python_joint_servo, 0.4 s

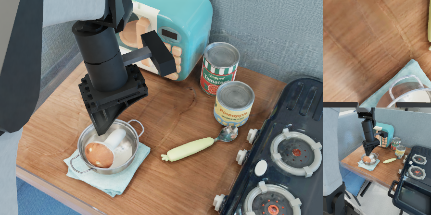R joints 16 118 83 -62 11 56, 315 91 34, -5 -21 -98, -63 -75 20, 6. Camera 44 -185 588, 52 29 -80, 49 -87 0
arm.servo_j([0.271, 2.058, 1.457, -1.078, 0.196, 0.975])
arm.gripper.move(0.006)

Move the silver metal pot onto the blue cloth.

arm.servo_j([0.281, 2.052, 1.435, -1.066, 0.198, 0.984])
arm.gripper.move(0.000)
